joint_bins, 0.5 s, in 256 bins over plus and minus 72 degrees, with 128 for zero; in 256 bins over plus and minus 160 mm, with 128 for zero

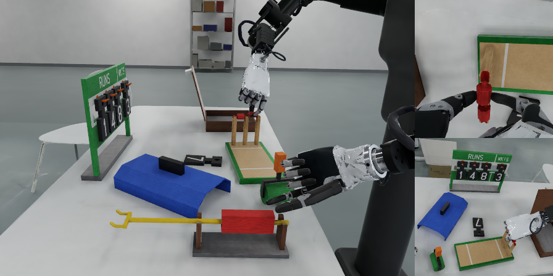R joints 96 -22 -39 73 -113 -24 29, 385 -82 112, 19 -7 -98, -20 97 -11, 14, tips -1 108 196, -2 157 203, -11 117 143, -31 122 144, -48 130 145. L joints -34 70 -1 -97 -148 5 25, 355 354 83, 79 32 -52, 9 -90 -42, 69, tips 25 85 198, 27 179 208, 31 119 145, 49 121 142, 66 128 140. Camera 427 808 370, 10 -93 -36, -99 -11 1

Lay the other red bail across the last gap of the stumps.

127 128 128 128 128 128 127 14 128 128 128 128 128 128 128 128 128 128 128 128 128 128 128 128 128 128 128 128 128 128 192 128 128 128 128 128 128 128 128 128 128 128 128 128 128 128
